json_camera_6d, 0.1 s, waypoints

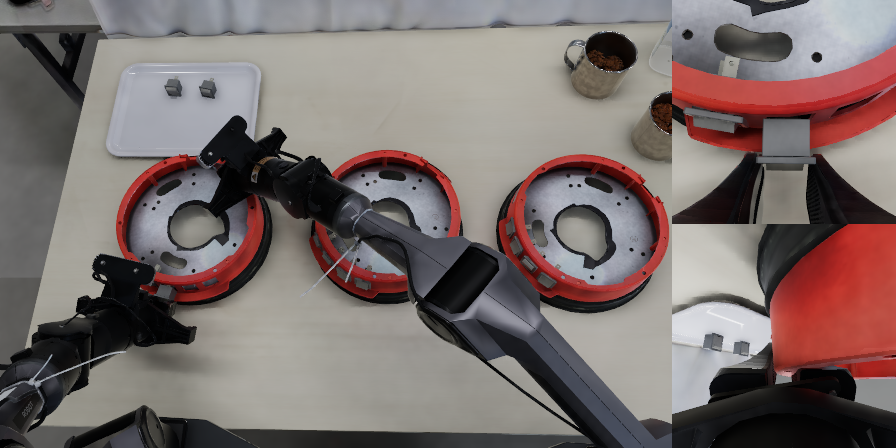R -176 -93 905, -61 -20 77, -60 75 -28, 13. L -254 119 834, 17 -10 98, 96 24 -15, 24. Camera 853, -7 -38 -92
{"right": {"position": [-0.176, -0.093, 0.905], "rotation": [0.520, 0.632, 0.575, -0.601, 0.749, -0.280], "gripper": 0.013}, "left": {"position": [-0.254, 0.119, 0.834], "rotation": [0.222, -0.965, -0.138, 0.959, 0.241, -0.146], "gripper": 0.024}}

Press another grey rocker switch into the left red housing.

{"right": {"position": [-0.176, -0.077, 0.920], "rotation": [0.553, 0.627, 0.548, -0.586, 0.761, -0.279], "gripper": 0.000}, "left": {"position": [-0.246, 0.118, 0.836], "rotation": [0.085, -0.986, -0.145, 0.990, 0.101, -0.101], "gripper": 0.017}}
